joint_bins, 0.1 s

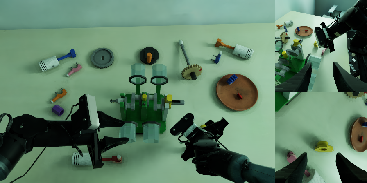R joints 50 90 -34 -53 40 51, 250 -184 79, 50 -19 -84, 52 -71 47, 54. L joints -15 73 -39 -73 57 100, 207 58 245, 14 -87 -46, -97 -22 11, 41. Camera 18 12 855, 44 0 -90, -2 -100 -1

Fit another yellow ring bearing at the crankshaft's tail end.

127 129 129 125 126 129 141 128 128 128 128 128 128 104
